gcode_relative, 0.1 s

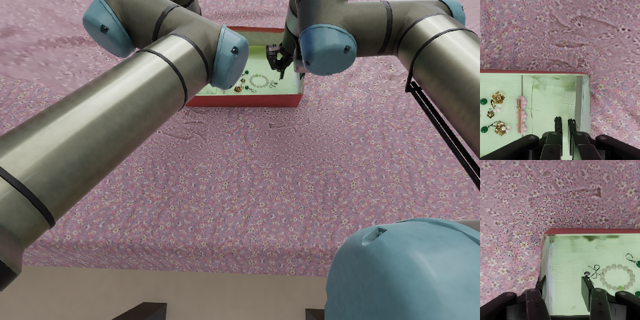R 667 -127 47, 0 0 -100, -3 100 0, 44. L 660 105 72, 0 0 -100, -4 100 0, 8. Camera 260 -22 683, 28 2 -96, 4 -100 -1

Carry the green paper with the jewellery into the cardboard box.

T1 G91 G1 X0.0 Y0.0 Z0.0 A0.0 B0.0 C0.0 S43.4
T2 G91 G1 X0.3 Y-0.4 Z0.8 A0.0 B0.0 C0.0 S0.0
